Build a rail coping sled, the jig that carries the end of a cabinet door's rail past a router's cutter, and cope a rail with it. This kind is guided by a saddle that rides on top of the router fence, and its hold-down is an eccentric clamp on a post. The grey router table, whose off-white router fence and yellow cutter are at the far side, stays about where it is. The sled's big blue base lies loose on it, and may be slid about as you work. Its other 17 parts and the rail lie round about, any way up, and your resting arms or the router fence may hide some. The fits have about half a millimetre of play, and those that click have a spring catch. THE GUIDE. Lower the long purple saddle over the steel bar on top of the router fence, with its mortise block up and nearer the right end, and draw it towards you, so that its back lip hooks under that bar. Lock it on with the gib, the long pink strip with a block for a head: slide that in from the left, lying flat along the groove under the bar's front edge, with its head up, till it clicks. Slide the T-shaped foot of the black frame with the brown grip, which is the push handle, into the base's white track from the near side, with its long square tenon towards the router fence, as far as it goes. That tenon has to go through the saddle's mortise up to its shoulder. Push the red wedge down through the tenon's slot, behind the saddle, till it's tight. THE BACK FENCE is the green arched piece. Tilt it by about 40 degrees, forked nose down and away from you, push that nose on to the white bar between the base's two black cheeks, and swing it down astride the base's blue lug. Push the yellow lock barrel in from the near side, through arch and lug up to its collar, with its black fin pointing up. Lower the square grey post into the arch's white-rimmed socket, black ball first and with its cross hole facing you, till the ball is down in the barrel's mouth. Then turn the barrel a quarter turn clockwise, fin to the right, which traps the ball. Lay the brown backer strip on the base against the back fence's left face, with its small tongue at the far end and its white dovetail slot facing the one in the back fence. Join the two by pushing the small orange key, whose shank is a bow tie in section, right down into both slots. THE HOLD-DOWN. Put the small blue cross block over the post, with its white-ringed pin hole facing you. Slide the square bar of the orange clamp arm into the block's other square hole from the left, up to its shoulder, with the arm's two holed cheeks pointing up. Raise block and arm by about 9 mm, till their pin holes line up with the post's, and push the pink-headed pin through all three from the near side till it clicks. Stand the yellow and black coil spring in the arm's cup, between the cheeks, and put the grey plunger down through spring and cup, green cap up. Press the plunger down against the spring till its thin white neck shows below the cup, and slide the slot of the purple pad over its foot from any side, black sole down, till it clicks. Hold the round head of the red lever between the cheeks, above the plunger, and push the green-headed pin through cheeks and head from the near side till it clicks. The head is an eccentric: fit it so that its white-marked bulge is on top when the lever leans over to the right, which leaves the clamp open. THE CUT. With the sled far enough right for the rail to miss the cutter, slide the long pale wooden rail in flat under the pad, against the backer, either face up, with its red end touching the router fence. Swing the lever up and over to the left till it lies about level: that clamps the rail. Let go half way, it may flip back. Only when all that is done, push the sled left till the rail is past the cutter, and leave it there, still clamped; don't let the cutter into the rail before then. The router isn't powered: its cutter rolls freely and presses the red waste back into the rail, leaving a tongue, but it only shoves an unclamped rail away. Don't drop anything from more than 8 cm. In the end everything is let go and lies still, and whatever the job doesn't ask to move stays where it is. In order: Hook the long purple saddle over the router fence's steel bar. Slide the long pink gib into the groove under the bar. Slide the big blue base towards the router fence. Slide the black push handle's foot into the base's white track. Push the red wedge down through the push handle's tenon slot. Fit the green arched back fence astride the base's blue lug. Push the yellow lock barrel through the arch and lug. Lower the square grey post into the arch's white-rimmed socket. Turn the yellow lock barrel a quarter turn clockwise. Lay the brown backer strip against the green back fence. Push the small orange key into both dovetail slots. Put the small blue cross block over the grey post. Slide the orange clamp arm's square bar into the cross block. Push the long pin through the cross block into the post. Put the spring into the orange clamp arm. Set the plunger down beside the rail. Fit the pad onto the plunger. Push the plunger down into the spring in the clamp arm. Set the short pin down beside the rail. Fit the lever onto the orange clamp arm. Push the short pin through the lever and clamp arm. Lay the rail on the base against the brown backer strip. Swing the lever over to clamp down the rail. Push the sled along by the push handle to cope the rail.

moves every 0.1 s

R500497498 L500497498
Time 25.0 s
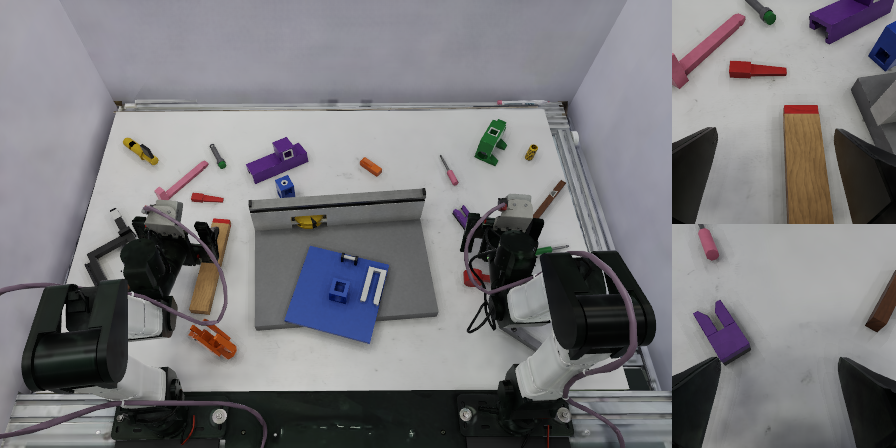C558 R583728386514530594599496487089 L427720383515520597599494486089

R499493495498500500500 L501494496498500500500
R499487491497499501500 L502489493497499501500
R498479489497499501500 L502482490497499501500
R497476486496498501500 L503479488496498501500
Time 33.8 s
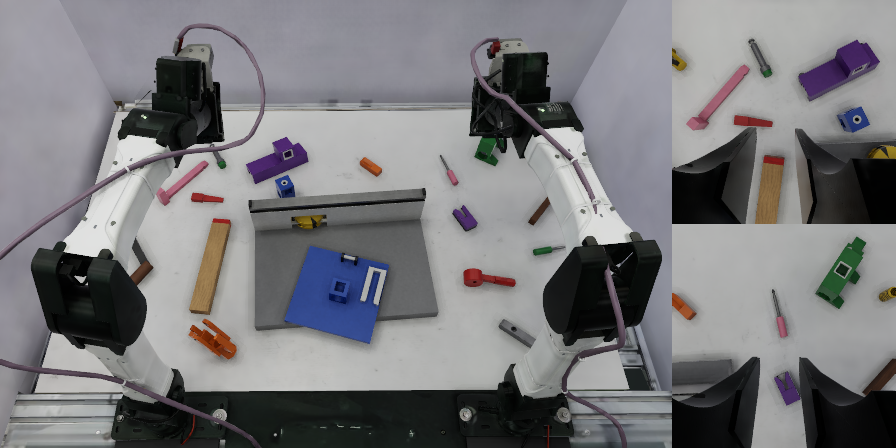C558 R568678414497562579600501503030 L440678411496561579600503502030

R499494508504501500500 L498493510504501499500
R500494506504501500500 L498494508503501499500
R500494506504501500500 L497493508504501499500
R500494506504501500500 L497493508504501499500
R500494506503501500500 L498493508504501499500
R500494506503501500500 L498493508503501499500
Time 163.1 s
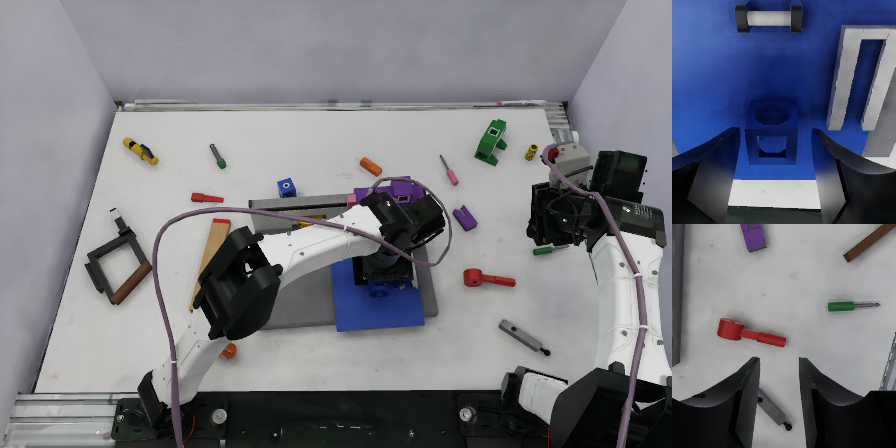C558 R589692364487577563598501520030 L521726353498596526600500507055

L499477495
L497474494
L495476492
L494479491
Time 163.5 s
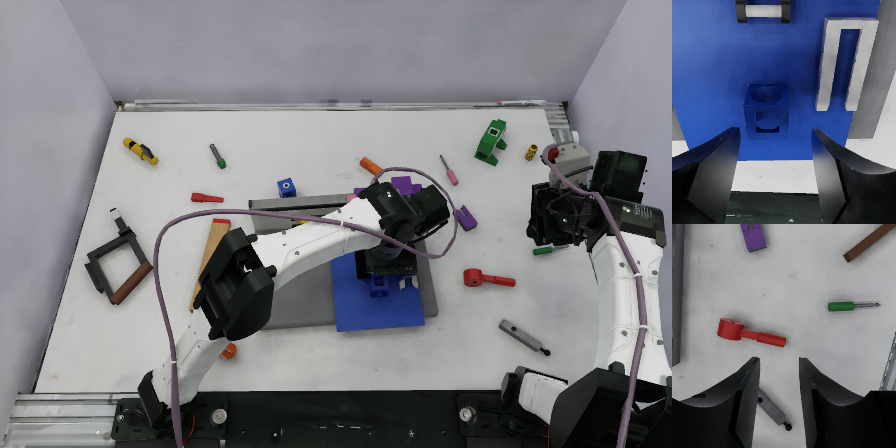C558 R589692364487577563598501520030 L522719353499596527600499507055

L486486493498499502500
L479492497497498502500
L465497500497496503494
L455496502496495502494
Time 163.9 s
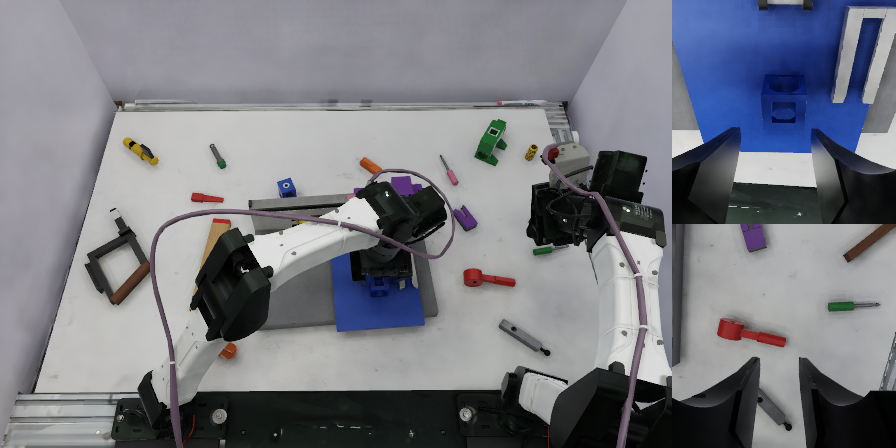C558 R589692364487577563598501520030 L517719351495597524600504508052

L459493505497495500500
L461491509498495497500
L463493509498497496500
L458498506497497497500
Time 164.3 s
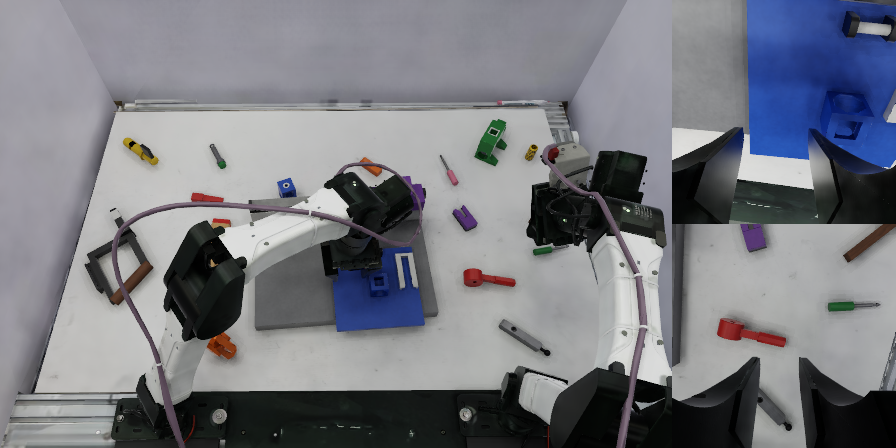C558 R589692364487577563598501520030 L503718354491597522599506515050

L455498507496497497500
L455498507496497496500
L456498506496497496500
L471498502497499496500
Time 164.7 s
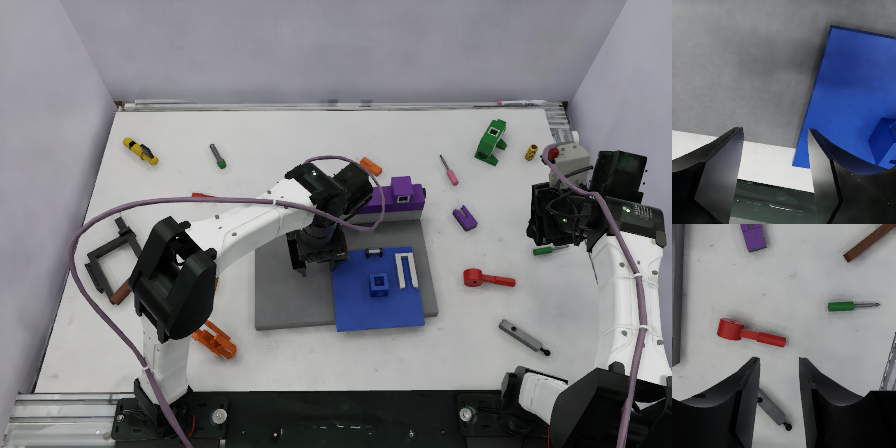C558 R589692364487577563598501520030 L488718357489598518597507522050

L471498502497499496500
L469500502497499496500
L459502503496498496500
L468500502497498496500
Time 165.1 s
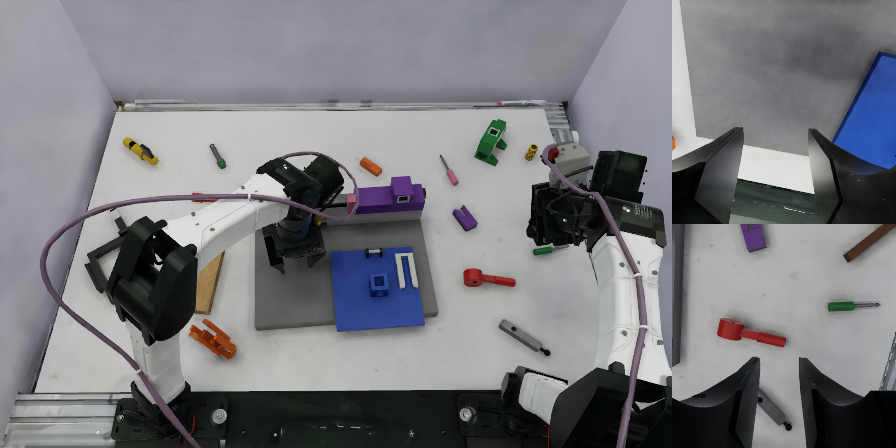C558 R589692364487577563598501520030 L478718359488598515596507526050

L469499503497499496500
L469500502497500495500
L461502501496499495500
L467501500497499496500
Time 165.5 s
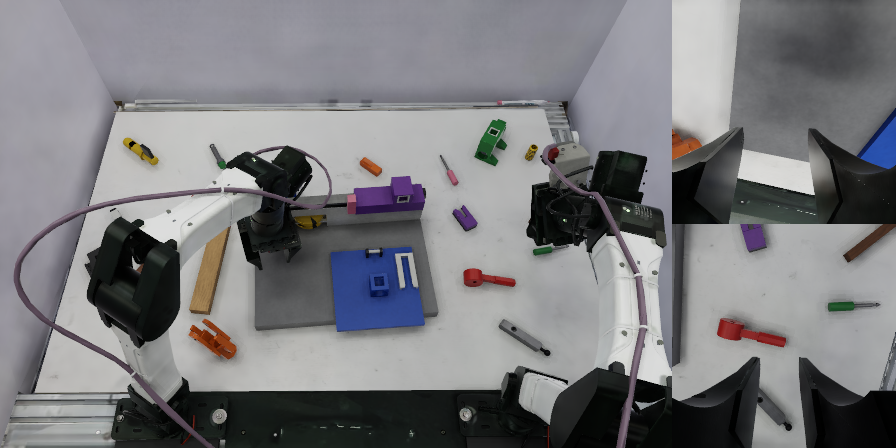C558 R589692364487577563598501520030 L467719361489599513595507531050

L469500501498499496500
L470501501498500495500
L462503502497499495500
L468502501497499495500
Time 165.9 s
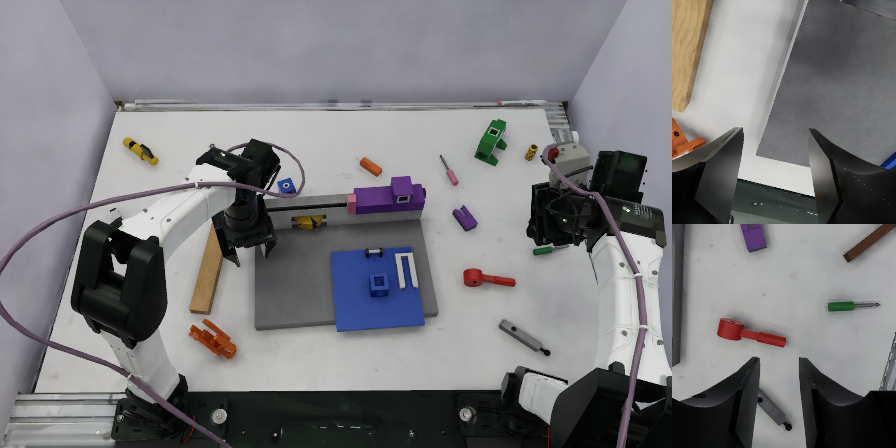C558 R589692364487577563598501520030 L455719364489599510593507535050

L469501501498499495500
L470502500498500494500
L462502501498499494500
L469502500498499495500
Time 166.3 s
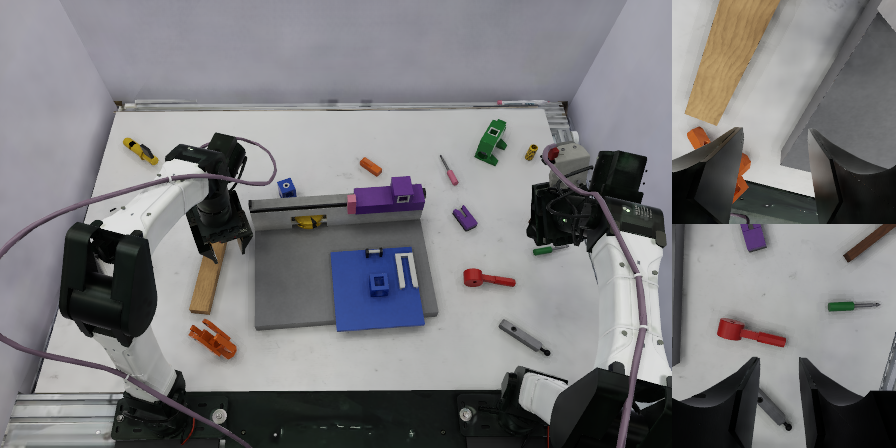C558 R589692364487577563598501520030 L444719366490599508591506540050

L470502500499500495500
L471502500499501495500
L464503502499500494500
L457503503499498494500
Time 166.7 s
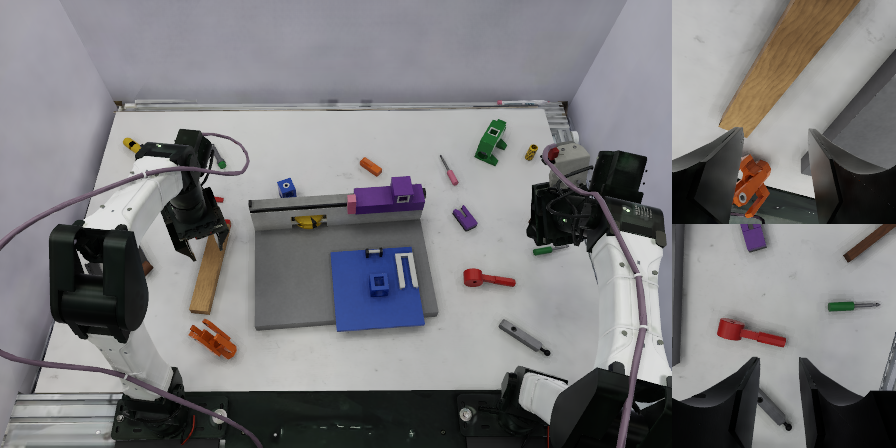C558 R589692364487577563598501520030 L433719367491599506590505544050

L457504504499498494500
L466504504499500494500
L466505507499500494500
L465505509499500493500
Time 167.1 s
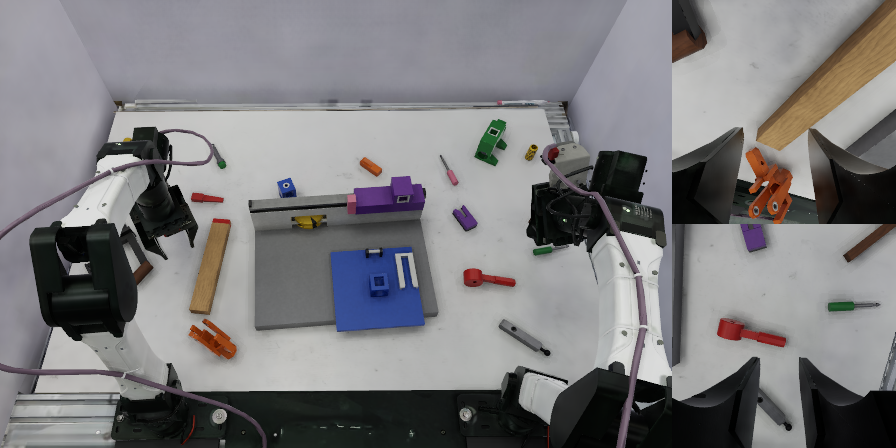C558 R589692364487577563598501520030 L419719369493600505587504549050

L473506507499500494500
L471506505499500494500
L472505505499500493500
L469505506500500493500
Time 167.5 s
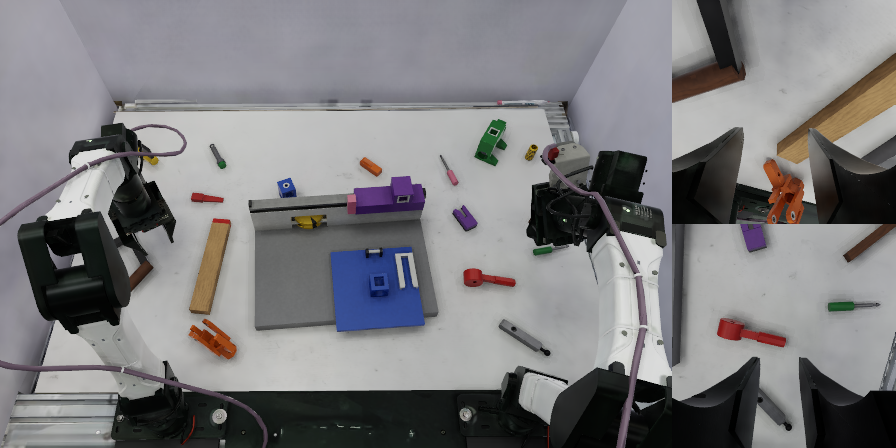C558 R589692364487577563598501520030 L408720371494600505585502552050

L467505505499499493500
L481506500498501494500
L486505501499501493500
L489505500499501493500
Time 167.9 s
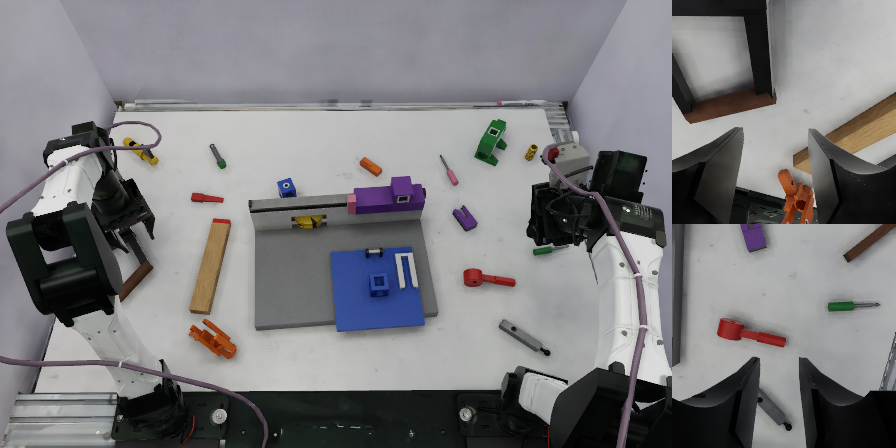C558 R589692364487577563598501520030 L399721373495600505584501555050

L490504500499501493500
L489505500499500494500
L493506499499501494500
L496506499499501494500
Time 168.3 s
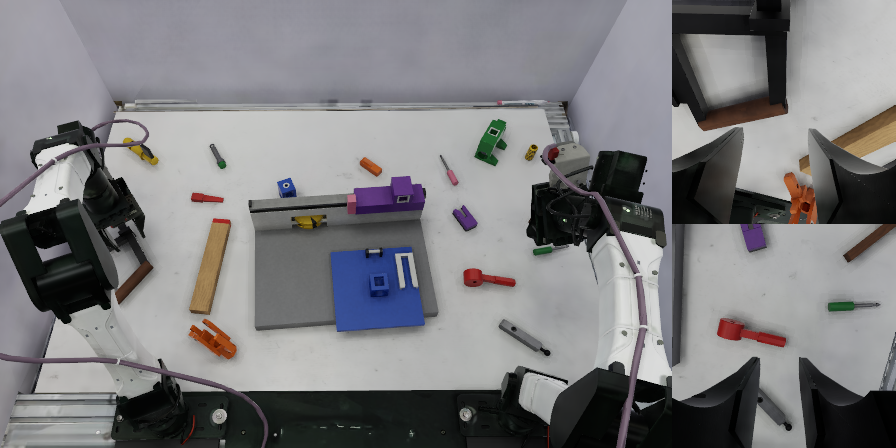C558 R589692364487577563598501520030 L395721374496600505583500556050

L499508499499501494500
L501510499499501494500
L504512499499502494500
L504511499500502495500
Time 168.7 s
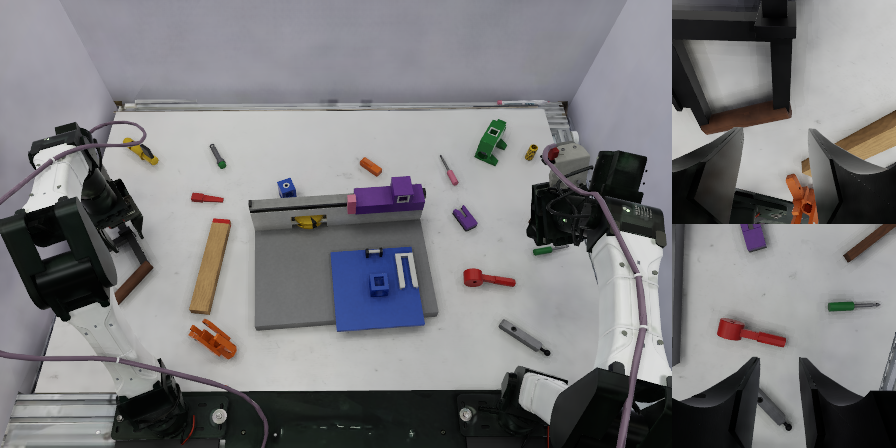C558 R589692364487577563598501520030 L394722374497600504583500556050

L504512499500501495500
L504513499501501495500
L504513499500501495500
L504513498500501495500
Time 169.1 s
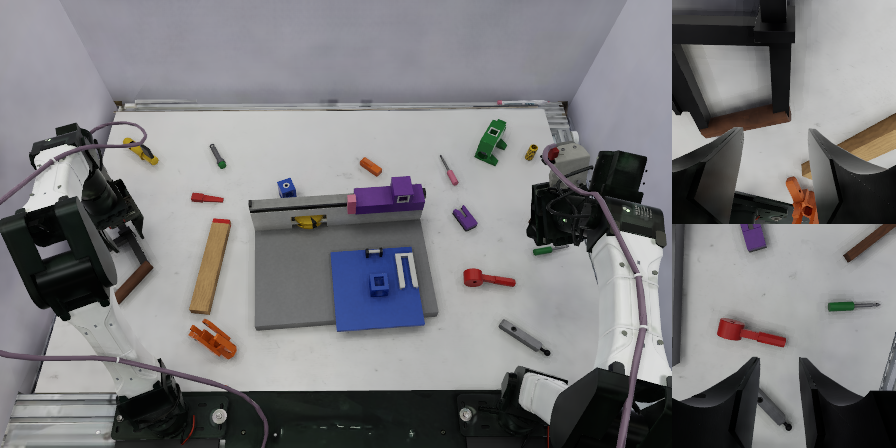C558 R589692364487577563598501520030 L394723374497600505583500556050

L504511497500501495500
L504511497500501495500
L505511497499501495500
L505510497499501495500
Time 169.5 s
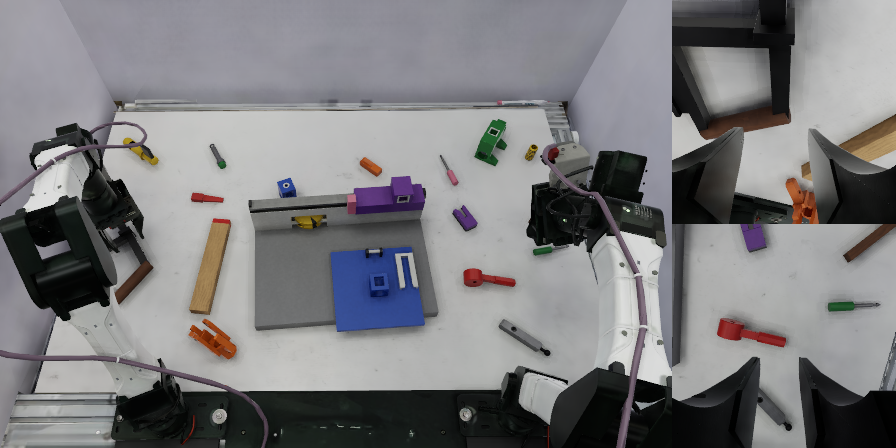C558 R589692364487577563598501520030 L394723374497600505583500556050

L504510497499501495500
L504510497499501495500
L505510497499501495500
L505510497499501495500
L504510497499501495500
L504510497499501495500
L505510497499501495500
L504510497499501495500
L504510497499501495500
L504510497499501495500
L505510497499501495500
L505510497499501495500
L504509497499501495500
L503508497500501496500
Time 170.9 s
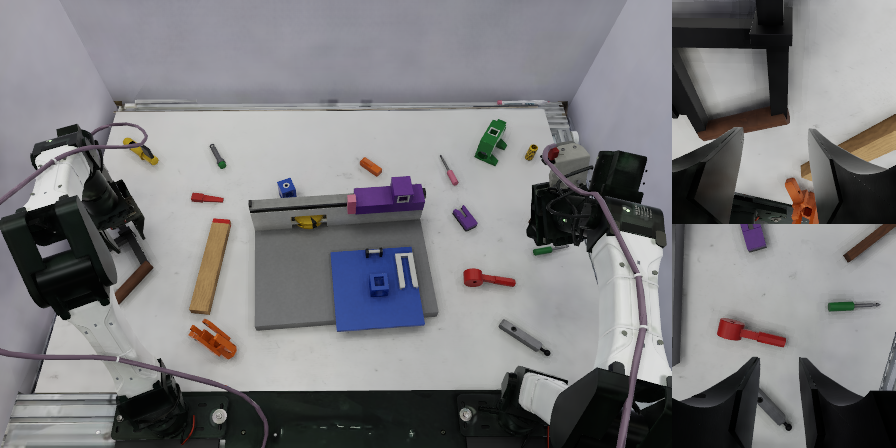C558 R589692364487577563598501520030 L394724374498600505583499555050

L503508497500501496500
L503507497500501496500
L503507497500501496500
L503506497500500497500
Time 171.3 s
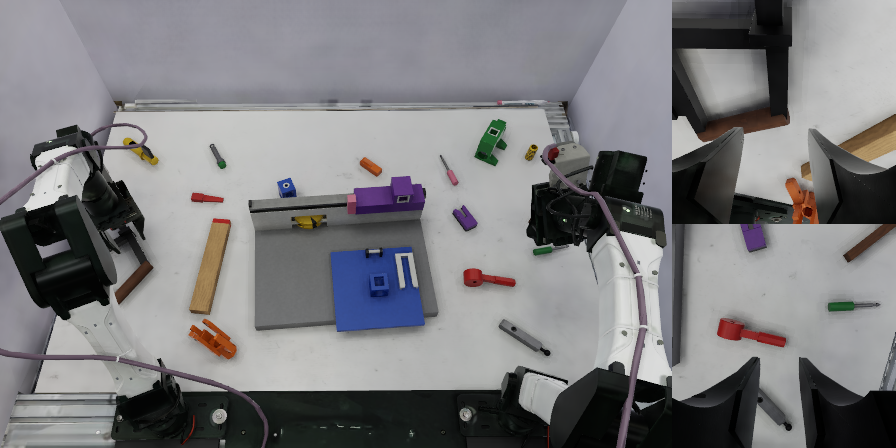C558 R589692364487577563598501520030 L394724374499600505583499555050

L503506497500500497500
L503506497500500497500
L503505497500500497500
L503505497500500497500
L503505497500500497500
L503505497500500497500
L503505497500500497500
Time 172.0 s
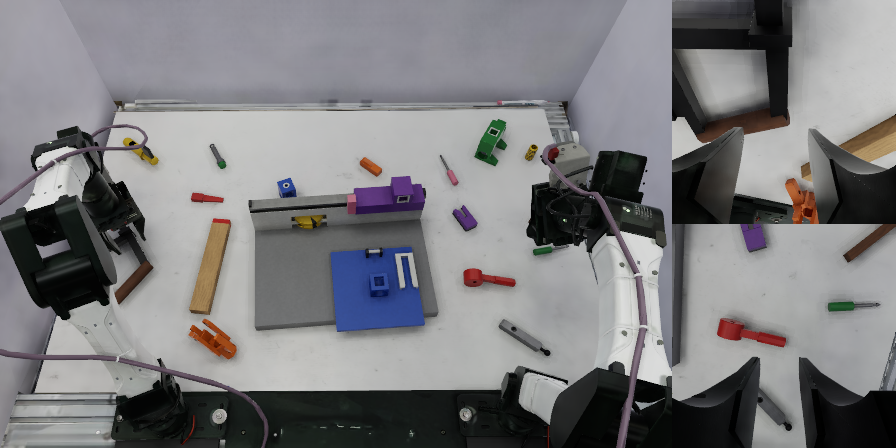C558 R589692364487577563598501520030 L394725374499600505583498555050

L503504498
L501501500
L501500501
hold
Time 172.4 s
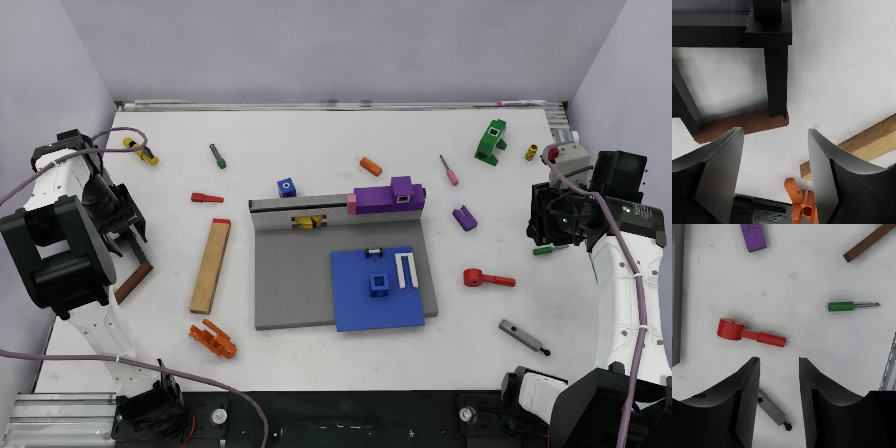C558 R589692364487577563598501520030 L395726373501600504583497556050

hold
L500507501500501500488
L500515502500501500488
L500521502500500500491
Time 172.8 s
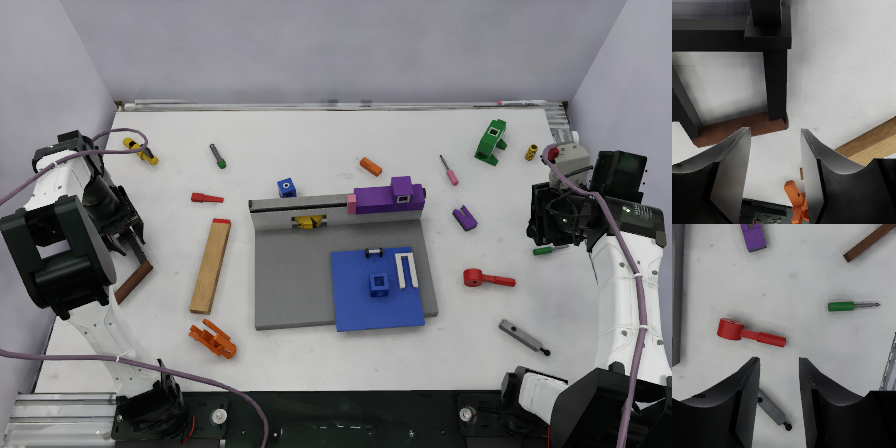C558 R589692364487577563598501520030 L395727373501600505583497555039

L500523502
L500518503
L500516504
L500513504
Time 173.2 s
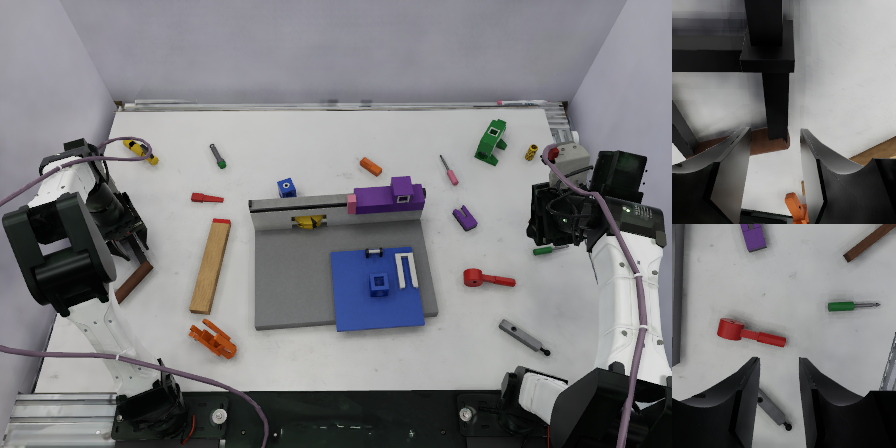C558 R589692364487577563598501520030 L395732374501600505583497555038

L500514503
L501511502
L501511502
L501510502
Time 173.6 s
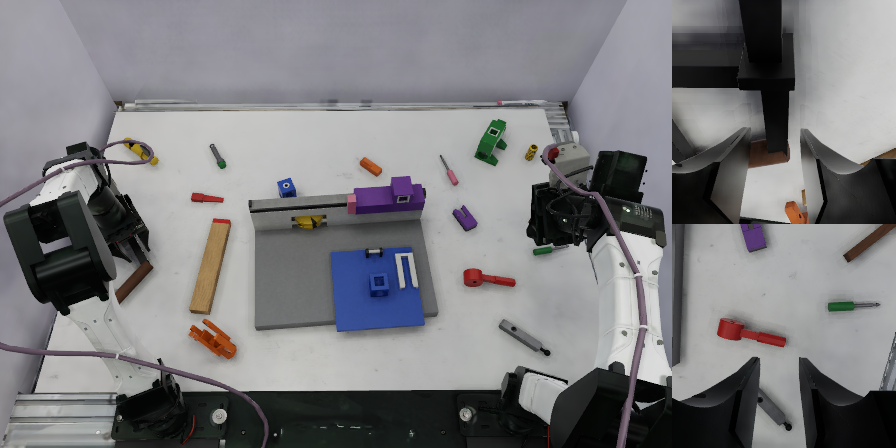C558 R589692364487577563598501520030 L395735374501600505583497555038

L502510502
L502510501
L502510501
L502508500
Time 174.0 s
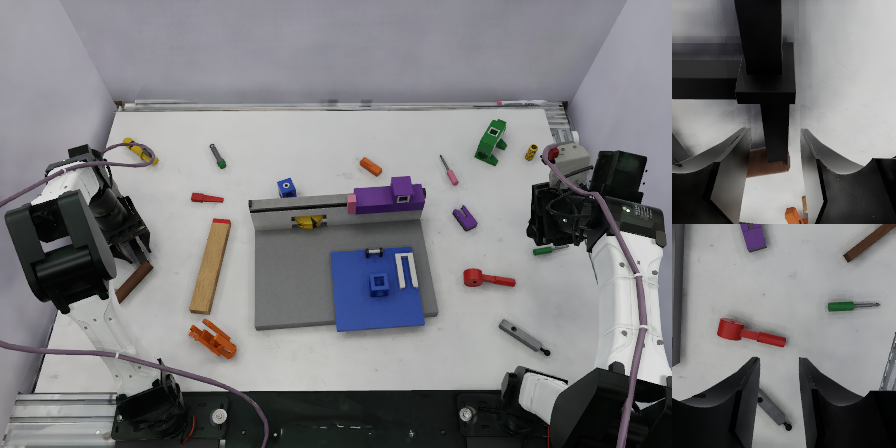C558 R589692364487577563598501520030 L395737374501600505583497555038

L502506501
L502504500
L502503501
L502503500
L502503500
L502503500
L502503500
L502503500
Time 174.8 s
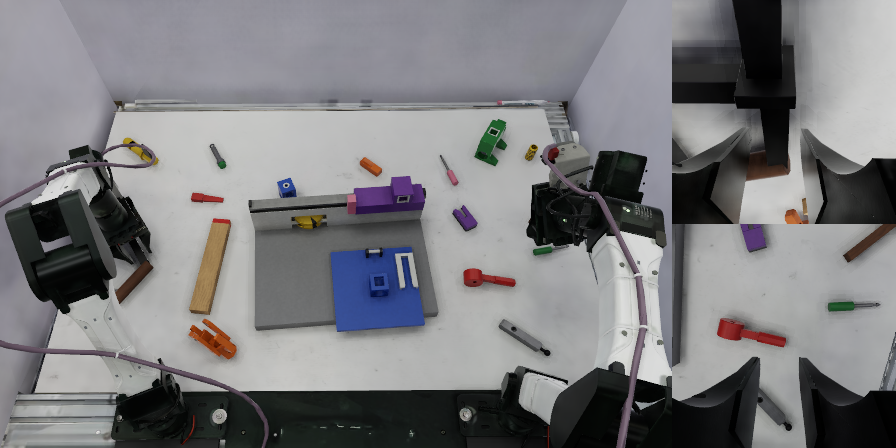C558 R589692364487577563598501520030 L395737374501600505583497555038

L502503500
L502502500
L502501500
hold
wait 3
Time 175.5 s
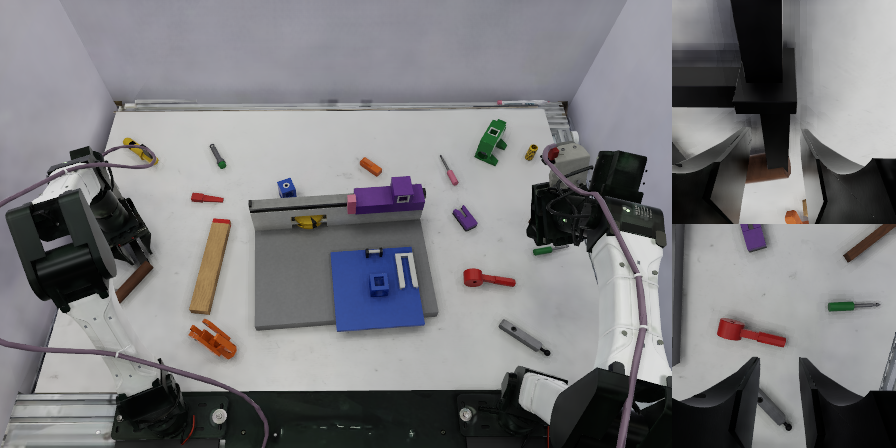C558 R589692364487577563598501520030 L395738374501600505583497555038

L501500501501500500462
L501500501501500500462
L500499501501500500476
L500499501500500501486
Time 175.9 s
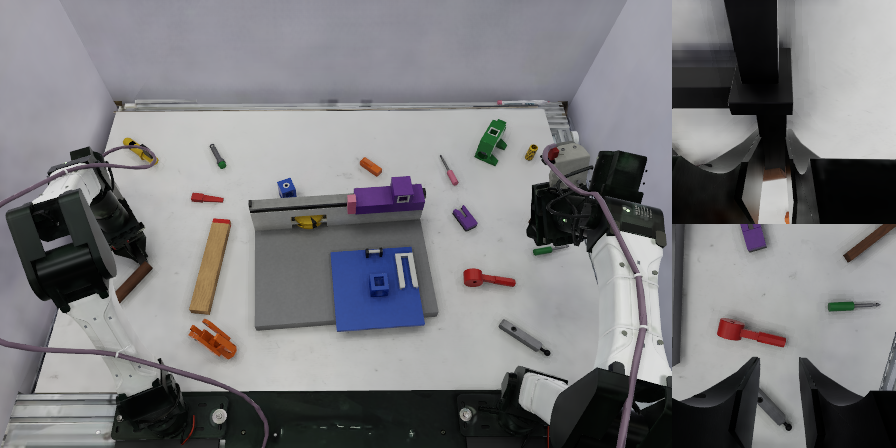C558 R589692364487577563598501520030 L395738374501600505583496555016

L500499500500500501485
L500499500500500501485
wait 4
R490498501 L499490500
R480495502 L499481500
R468492502501500500514 L499475500
R460489501503501501514 L499468501
R465487500504504501510 L498466503
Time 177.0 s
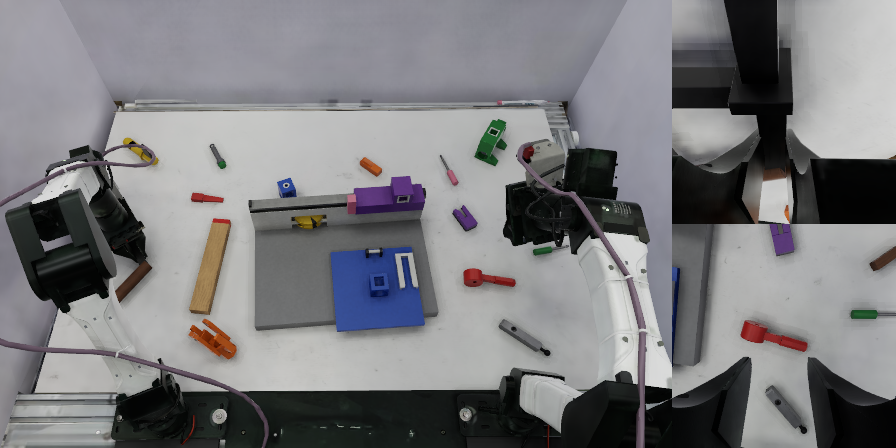C558 R578691364483577561597501525043 L395737374502600503583497556016

R466487500505506502500 L505467503505500500490
R466489501505507502500 L512468502507501500490
R462490502505507503500 L519468501509501499490
R474492503505507502500 L517473501508501499490
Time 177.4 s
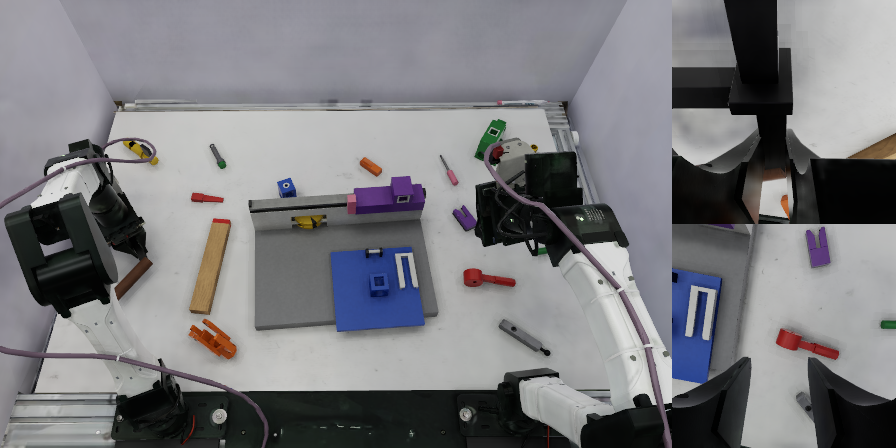C558 R564688362481575563596502527043 L398732373502600506584495555016

R475492502505508503500 L524474500509502497490
R472491502506508504500 L528474501511502496490
R464491500507507505500 L536472500513502495490
R471492501507506505500 L528472504513502496490
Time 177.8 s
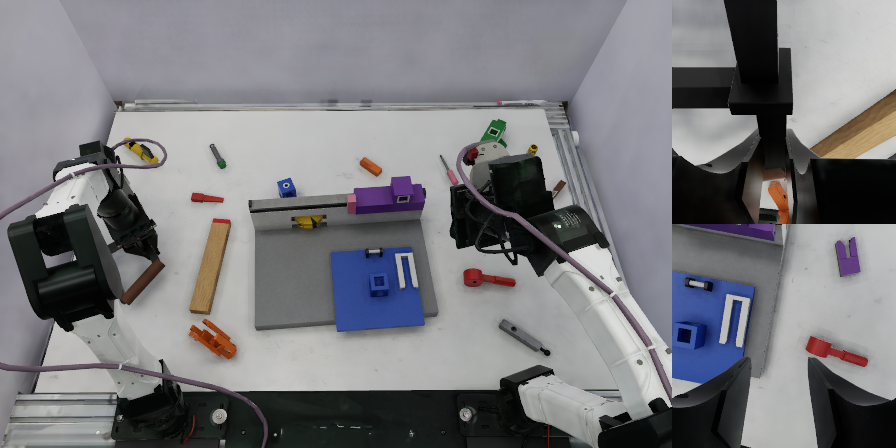C558 R553687361478573565596504527043 L406728371505599511585490552016

R473493501507508506500 L530470508515502496490
R472494500507508507500 L532471508516502494490
R464495497508507508500 L540471505516503493490
R472496498507506507500 L531473506514502494490
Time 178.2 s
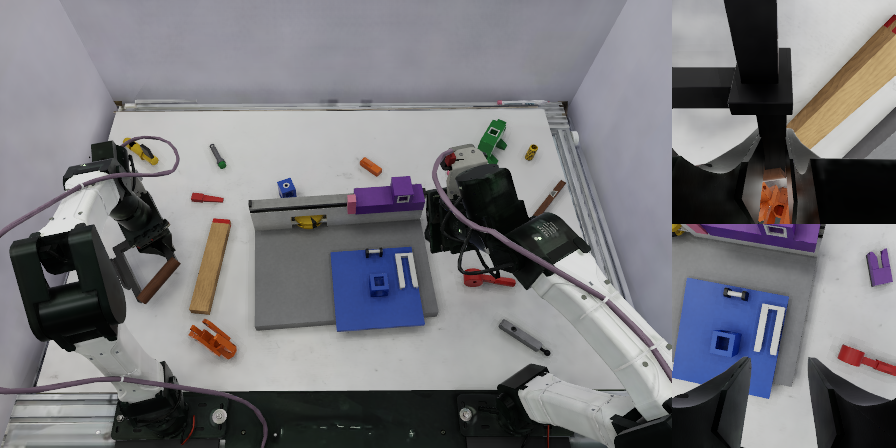C558 R542686359475569568596509527043 L416723370510598520585481549016

R475496499507507508500 L533471508515503493490
R474495499507508509500 L534471509515503492490
R467494497507507510500 L541471505515504490490
R463495494507505511500 L546467505516505489490
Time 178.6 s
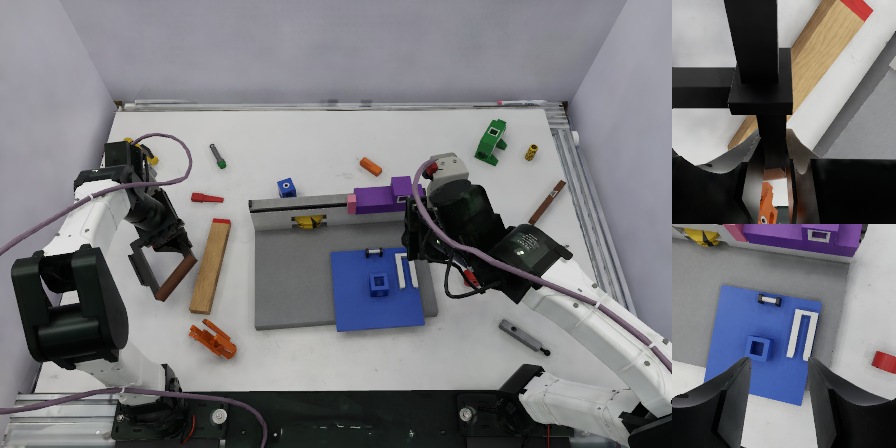C558 R532685356470564571595514527043 L426718370516595528586472544016

R467496496507506512500 L549465506517506488490
R469499496506507511500 L548465507517506487490
R471499496505507511500 L547466507516506486490
R471498496505506511500 L548466507515507485490
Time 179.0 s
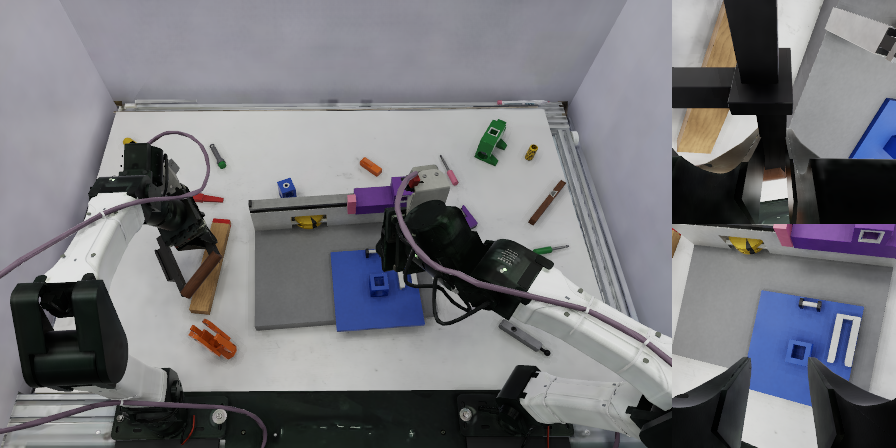C558 R521684351464558573593523528043 L440712369528589536585460535016

R473499497504506511500 L548465507515507485490
R475501497504506511500 L549464506515508485490
R476501496504505511500 L549463506514508484490
R478501496504505511500 L549462506514509483490
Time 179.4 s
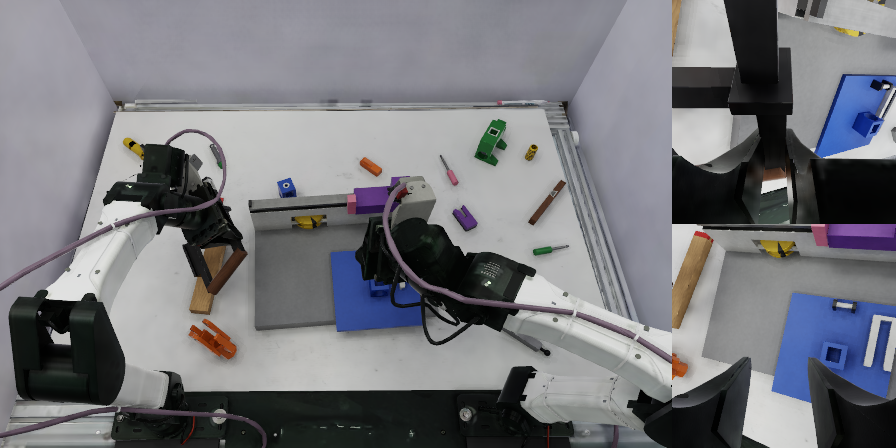C558 R513684348459553574591531529043 L454707368540583540582448525016

R480500497503505510500 L549462506514509483490
R481499497503505510500 L550461505513510483490
R483500498502505509500 L548461504513510483490
R485502497502504508500 L548459504513510482490
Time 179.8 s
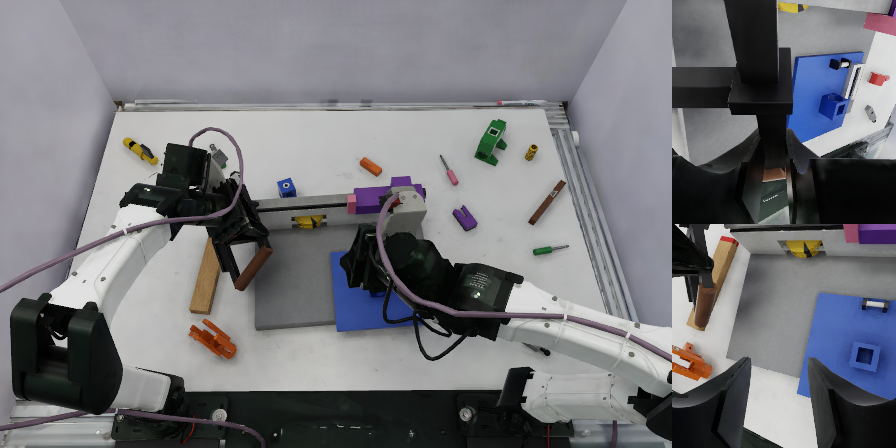C558 R507684345454549575588538529043 L467702367553575540577438516016

R486503498502504507500 L548457505513511482490
R489503499502504506500 L542459505512510483490
R491505505502504504500 L544458505512511483490
R493506511502504503500 L545457506512511482490
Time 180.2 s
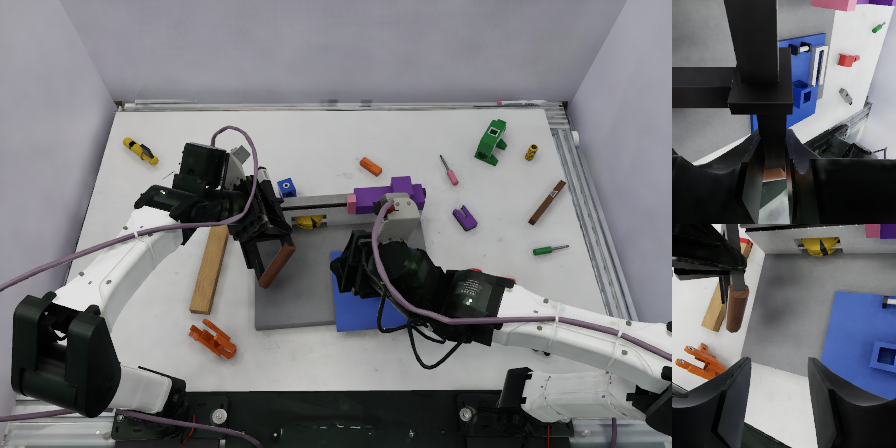C558 R503684344452546575586542529043 L478697366564567537570429508016

R496506512502504502500 L537461507511509485490
R497506511501504501500 L538460507511510485490
R498505510501503501500 L537460509510510485490
R499504509501503501500 L531461510510509487490
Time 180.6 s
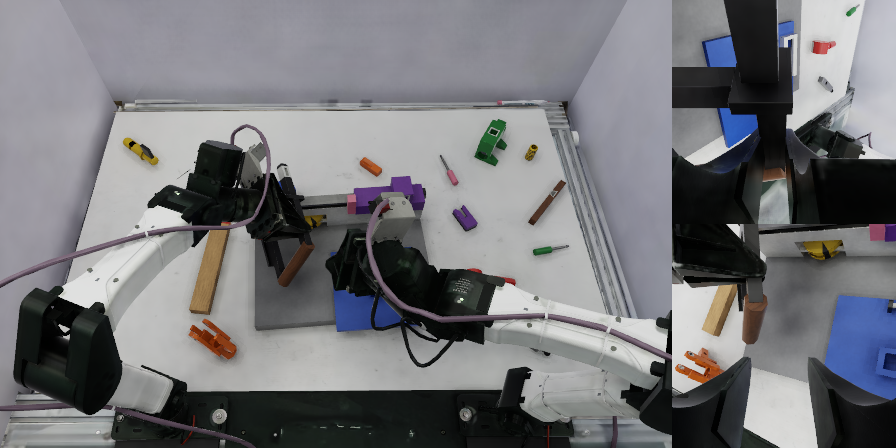C558 R501686345452546575586542529043 L487694365572561534564423502016

R499503507501503501500 L531461510510509486490
R500502505 L530461507510509487490
R500503505 L527463507510508488490
R501503505 L526463507510508488490
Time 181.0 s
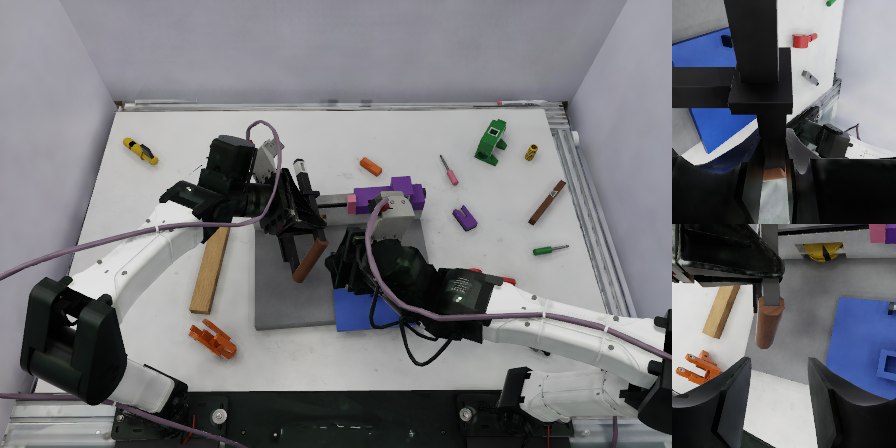C558 R501686346453545575586543528043 L493691365577556530560420498016

R501503504 L523464507510508488490
R501503504 L521465507510507489490
R501503504 L518467507509507490490
R501503504 L517467506509506490490
